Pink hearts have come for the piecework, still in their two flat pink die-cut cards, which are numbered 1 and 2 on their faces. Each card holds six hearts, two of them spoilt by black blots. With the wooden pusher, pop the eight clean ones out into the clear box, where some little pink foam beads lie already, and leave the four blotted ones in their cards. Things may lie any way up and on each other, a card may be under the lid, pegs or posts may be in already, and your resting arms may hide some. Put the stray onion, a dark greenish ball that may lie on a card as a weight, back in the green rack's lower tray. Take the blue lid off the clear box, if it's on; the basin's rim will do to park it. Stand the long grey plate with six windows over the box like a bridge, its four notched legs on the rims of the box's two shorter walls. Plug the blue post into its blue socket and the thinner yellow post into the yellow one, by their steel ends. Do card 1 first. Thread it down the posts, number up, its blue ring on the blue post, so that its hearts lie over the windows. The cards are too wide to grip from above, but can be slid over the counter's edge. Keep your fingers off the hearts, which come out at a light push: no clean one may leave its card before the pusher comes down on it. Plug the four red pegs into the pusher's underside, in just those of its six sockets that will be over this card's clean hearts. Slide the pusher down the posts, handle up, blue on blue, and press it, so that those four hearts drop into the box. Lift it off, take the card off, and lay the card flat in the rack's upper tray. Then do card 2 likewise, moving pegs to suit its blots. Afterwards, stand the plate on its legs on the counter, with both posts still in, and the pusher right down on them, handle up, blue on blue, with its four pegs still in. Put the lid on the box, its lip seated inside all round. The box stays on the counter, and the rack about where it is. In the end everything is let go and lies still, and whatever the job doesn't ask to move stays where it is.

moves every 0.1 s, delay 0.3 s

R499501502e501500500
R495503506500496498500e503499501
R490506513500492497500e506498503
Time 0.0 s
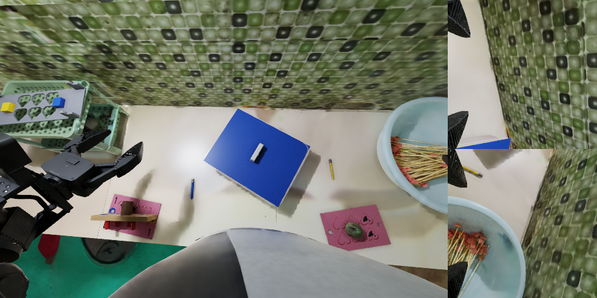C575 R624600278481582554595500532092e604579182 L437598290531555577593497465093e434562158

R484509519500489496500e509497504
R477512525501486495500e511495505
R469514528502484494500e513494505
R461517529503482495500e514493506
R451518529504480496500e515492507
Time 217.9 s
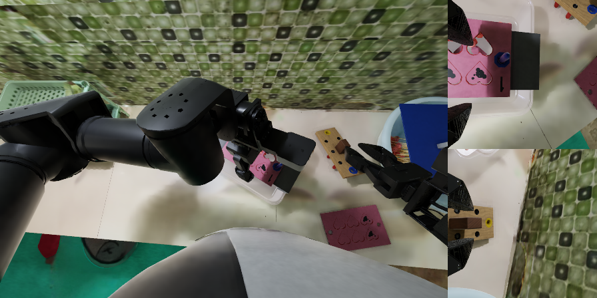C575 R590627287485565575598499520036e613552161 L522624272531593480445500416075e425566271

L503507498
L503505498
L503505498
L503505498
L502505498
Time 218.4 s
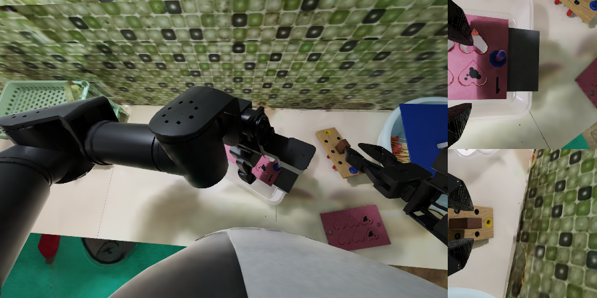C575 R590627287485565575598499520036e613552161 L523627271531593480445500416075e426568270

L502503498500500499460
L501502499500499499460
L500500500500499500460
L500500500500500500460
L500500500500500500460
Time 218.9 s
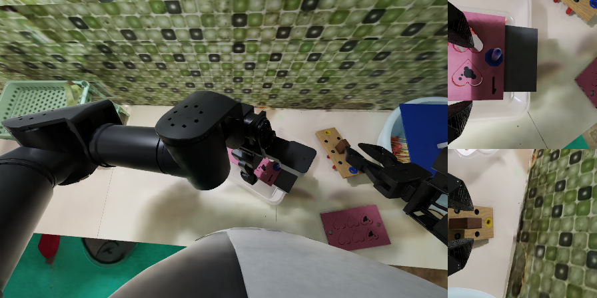C575 R590627287485565575598499520036e613552161 L524629270532593480445500416068e427569269

L500500500500500500460
hold
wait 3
L500491500
L500482500
L502476500
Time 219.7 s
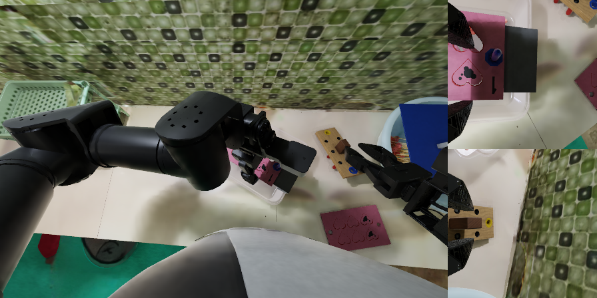C575 R590627287485565575598499520036e613552161 L524629270532593480446500416068e427569270

L502475501
L502475501
L502474500
L502471500
L502470501
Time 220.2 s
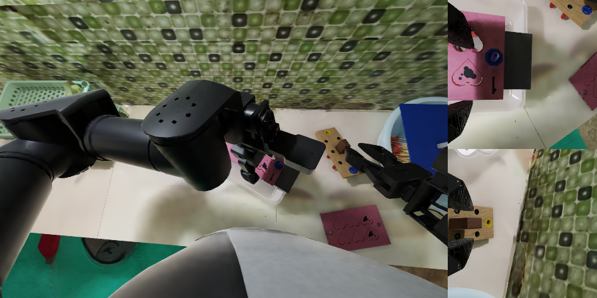C575 R590627287485565575598499520036e613552161 L523619270531593479446499416068e428565273

L503481501
L502492501
L501498499
hold
hold
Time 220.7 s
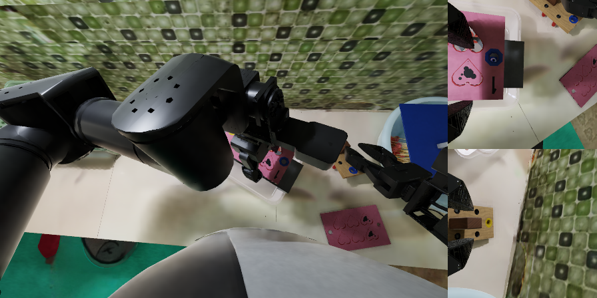C575 R590627287485565575598499520036e613552161 L524609270531593480446500416068e429561277

L498499500e497500499
L492499504497500500490e488500495
L482499509495500500490e477501489
L471498516494498499490e466500482
L460497517492498499490e457497476
L450495520492498500490e453492472
L441493522494498500490e451487468
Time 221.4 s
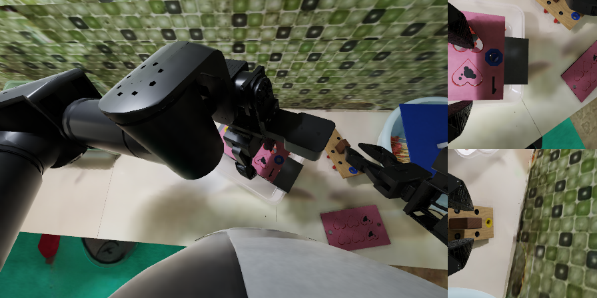C575 R590627287485565575598499520036e613552161 L517609272531591473445495417068e421560272

L434489520495499500490e451482464
L430485517496499501490e454476463
L430481514498500501490e459471464
L433479511500502502490e465468466
L439478508501502503490e472468471
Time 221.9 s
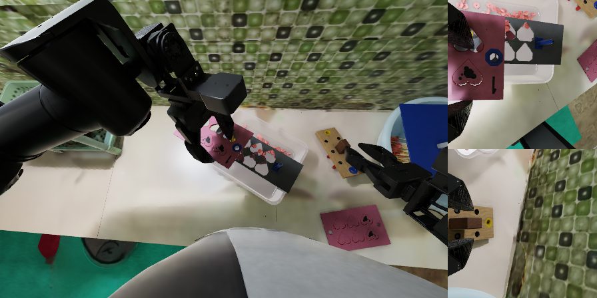C575 R590627287485565575598499520036e613552161 L491604279532587463444486419068e401555259

L450479505502503503490e479471476
L463483503502503503490e486477483
L478489501e492485490
L491495501e497494495
L497499500
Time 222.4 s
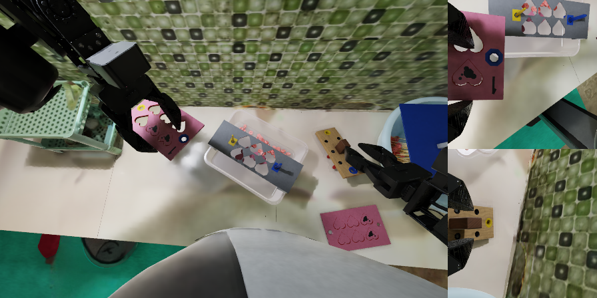C575 R590627287485565575598499520036e613552161 L462594282526588461440484422068e386541245

hold
hold
hold
hold
L498500504e500500500
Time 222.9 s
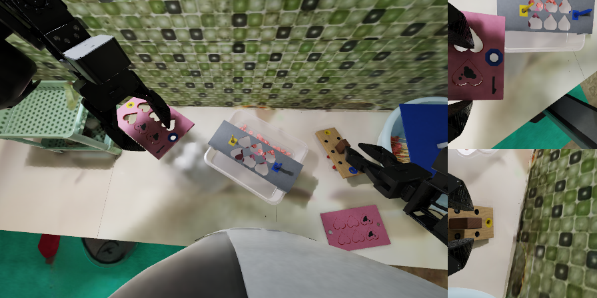C575 R590627287485565575598499520036e613552161 L458592282525589461439483422068e385538242

L492500513501497499490e500501498
L483501525502494499490e499503496
L472502535504491499490e499503494
L460502542504488498490e498503492
L448502544504486498490e498504490
L436504542505484499490e498504489
L428504536505484499490e497503488
